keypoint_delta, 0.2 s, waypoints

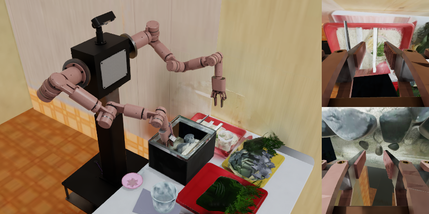R 53 1274 1444, 16 96 24, -57 29 -77, 34. L 371 1154 1718, 9 99 -7, 81 -12 -57, 34. Camera 1365, 0 56 83, 100 0 0

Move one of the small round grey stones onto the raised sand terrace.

R499521503498500500498499500 L500500500500501501500500502
